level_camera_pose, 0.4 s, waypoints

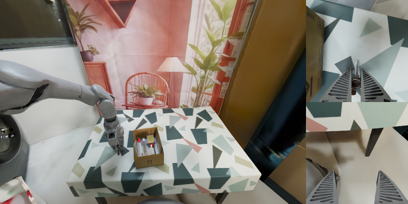R 385 843 198, 1 86 51, 100 -1 -1, 119. L -221 647 489, 0 100 0, -97 0 -24, 24. Base. Camera 661, -1 53 85, 100 1 0
R596711300501586551600499499119 L445662372500600500403500476024 B500500500

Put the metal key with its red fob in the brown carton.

L445660372500600500403500476000
